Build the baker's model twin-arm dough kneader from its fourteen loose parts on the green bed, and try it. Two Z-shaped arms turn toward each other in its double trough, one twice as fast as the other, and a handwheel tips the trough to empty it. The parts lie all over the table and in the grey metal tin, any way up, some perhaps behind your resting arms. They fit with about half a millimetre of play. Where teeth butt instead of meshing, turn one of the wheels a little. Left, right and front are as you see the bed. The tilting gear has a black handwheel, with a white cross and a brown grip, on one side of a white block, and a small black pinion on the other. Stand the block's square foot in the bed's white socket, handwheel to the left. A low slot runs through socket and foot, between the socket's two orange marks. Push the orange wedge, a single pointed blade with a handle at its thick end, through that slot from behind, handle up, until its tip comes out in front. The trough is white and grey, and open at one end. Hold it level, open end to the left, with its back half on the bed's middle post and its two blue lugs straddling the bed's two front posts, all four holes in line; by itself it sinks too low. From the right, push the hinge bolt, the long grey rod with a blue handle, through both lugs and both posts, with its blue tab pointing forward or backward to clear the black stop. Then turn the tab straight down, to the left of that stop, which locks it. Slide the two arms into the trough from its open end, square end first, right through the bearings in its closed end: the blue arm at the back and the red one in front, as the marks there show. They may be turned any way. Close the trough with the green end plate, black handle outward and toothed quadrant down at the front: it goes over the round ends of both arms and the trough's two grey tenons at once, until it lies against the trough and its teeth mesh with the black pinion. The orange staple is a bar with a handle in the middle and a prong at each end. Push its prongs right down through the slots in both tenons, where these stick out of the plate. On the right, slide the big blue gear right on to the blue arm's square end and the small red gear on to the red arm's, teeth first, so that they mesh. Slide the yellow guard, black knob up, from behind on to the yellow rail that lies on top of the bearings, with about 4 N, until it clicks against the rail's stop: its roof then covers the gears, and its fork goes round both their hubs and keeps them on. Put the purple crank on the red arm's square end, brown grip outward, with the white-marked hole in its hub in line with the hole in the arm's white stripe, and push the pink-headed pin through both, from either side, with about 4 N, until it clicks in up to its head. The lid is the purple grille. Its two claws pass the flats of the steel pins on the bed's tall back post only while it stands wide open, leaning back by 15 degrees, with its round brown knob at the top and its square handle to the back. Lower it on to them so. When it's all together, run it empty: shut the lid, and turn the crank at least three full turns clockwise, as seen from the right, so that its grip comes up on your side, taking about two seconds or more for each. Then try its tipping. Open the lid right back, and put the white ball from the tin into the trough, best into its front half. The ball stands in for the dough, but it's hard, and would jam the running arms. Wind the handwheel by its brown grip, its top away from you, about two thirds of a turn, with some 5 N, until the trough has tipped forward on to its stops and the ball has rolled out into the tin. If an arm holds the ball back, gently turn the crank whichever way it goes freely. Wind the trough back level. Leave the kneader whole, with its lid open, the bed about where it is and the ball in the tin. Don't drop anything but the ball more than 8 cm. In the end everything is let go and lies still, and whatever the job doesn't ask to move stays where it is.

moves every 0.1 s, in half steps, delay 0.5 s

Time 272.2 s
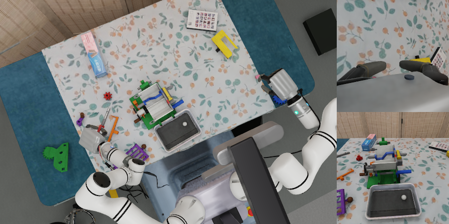C584 R595795314444581517450451571020e640728273 L435811271525588541412503547009e445718221

L611542537505534496495
L595550536505526496495
L550534520502512499495
L518510507
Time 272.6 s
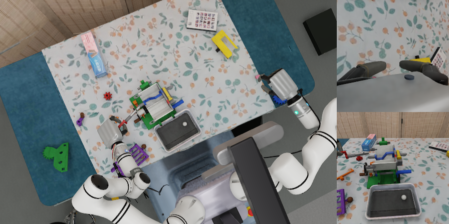C584 R595795314444581517450451571020e640728273 L460808277541585533435501576009e446720222

L496498505
L498496504
L500496503
L500496503
